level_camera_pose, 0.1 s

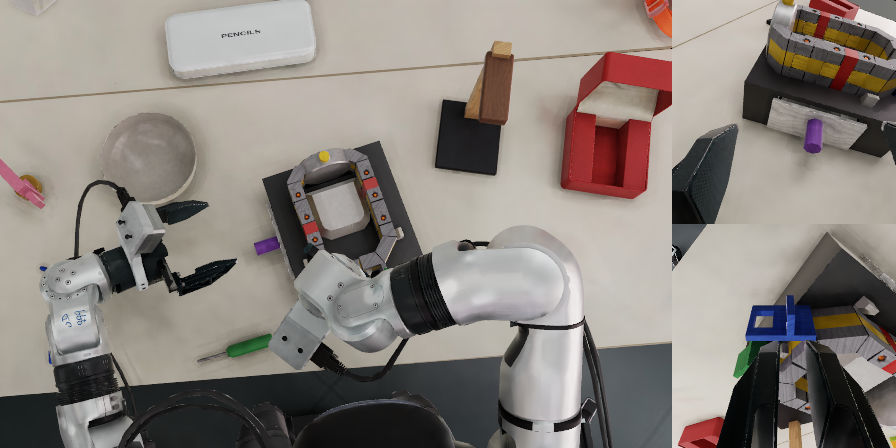R 10 812 120, 9 99 11, -78 0 63, 14. L -147 842 194, 87 27 41, 48 -25 -84, 83. Camera 938, 0 97 24, 100 0 0
R503703280509599511422500563014 L463711299587527541548475416083

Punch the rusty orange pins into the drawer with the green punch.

R503703280509599511422500562013
